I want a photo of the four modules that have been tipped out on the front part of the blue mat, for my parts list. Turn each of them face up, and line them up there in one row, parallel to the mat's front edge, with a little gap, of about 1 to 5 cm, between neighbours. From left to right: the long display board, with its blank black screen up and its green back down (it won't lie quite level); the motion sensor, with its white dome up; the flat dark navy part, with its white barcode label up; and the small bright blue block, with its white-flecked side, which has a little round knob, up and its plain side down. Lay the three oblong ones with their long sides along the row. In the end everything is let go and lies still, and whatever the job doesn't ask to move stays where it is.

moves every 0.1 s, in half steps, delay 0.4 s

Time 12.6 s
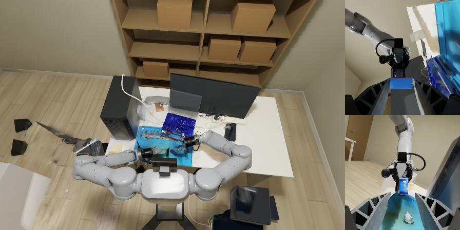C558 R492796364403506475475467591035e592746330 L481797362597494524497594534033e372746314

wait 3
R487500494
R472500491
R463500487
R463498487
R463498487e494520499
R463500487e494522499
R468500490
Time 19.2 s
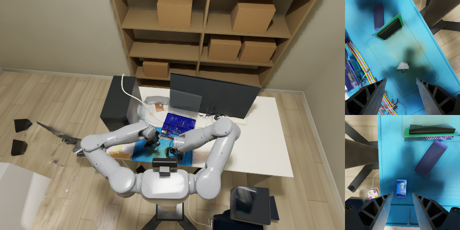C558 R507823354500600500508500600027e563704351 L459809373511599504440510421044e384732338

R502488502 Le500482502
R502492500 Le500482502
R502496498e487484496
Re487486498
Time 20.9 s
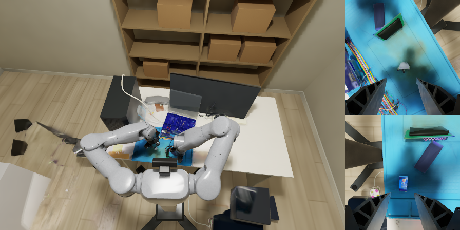C558 R507818353500600498511502599038e560695348 L460810373511599504440510421044e385730338

R485450517498524509500 L498524500497496505500
R485452517498526509500 L500520500497498505500
R483458517498524511500 L500518500495498505500
R483462517496524511500 L498518500494496503500
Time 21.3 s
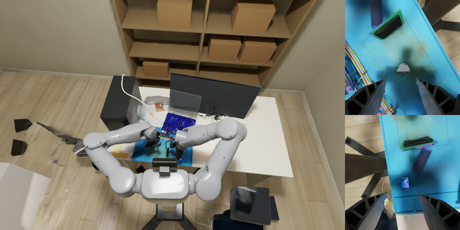C558 R504806354491599494527508596044e565689342 L460815374508600502441507419044e387732341

R485468517496524511500e502478479 L498518498
R487470517498524511500e498478480 L500516498496498503500e510494508
R490476514498524509500 L500510498e510490508
R490480512496524509500 L498502502
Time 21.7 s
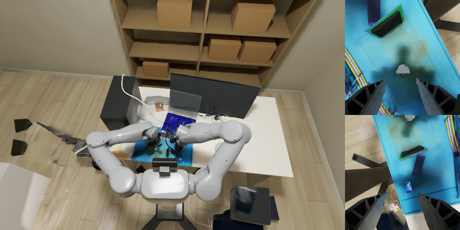C558 R501798356483598492543514589044e567685337 L460818374506600500442503418044e389732343

R492482512496524509500
R492484512496522509500
R496490509497514507500
R498494509499514504500
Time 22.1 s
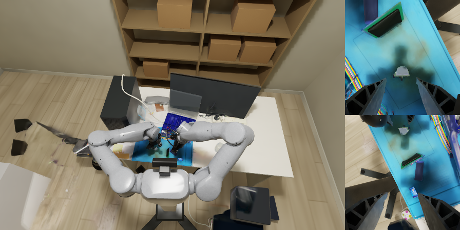C558 R498793357475596492557521580044e569682334 L460820374505600498443501418044e391732344

R496494509497516507500
R495492507497516507500
R495494507497514505500
R495494505499510504500
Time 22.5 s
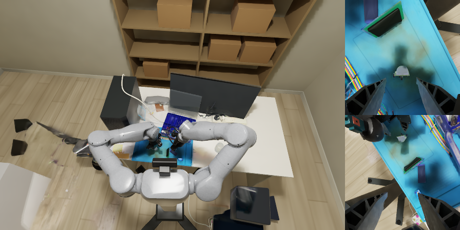C558 R497791359469595493565527571044e571682332 L460820374505600498443501418044e391732344

R495496505501508504500
R499498504
hold
hold
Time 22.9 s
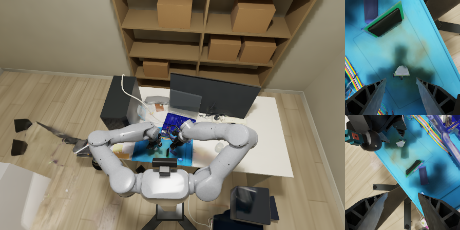C558 R495790360464593494570531564044e572682331 L460820374505600498443501418044e391732344

hold
L498514500494500491500
L498528500488500482500
L494536501486498478500
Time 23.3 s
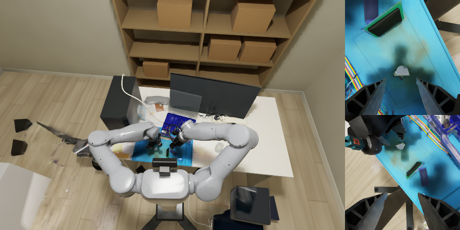C558 R495790360463593495571532563044e572682331 L460820374505600498443501418044e390732344

L496536501486498478500
L496536499492498487500
L498536498
L501528496
L503524493
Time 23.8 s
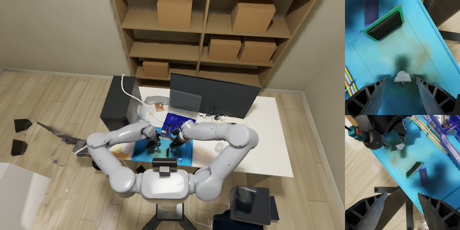C558 R495790360463593495571531563044e572682331 L461826374519598489442502419044e388736342

L503516495
L501510496
L500506498500500500460
L500506498500500500460
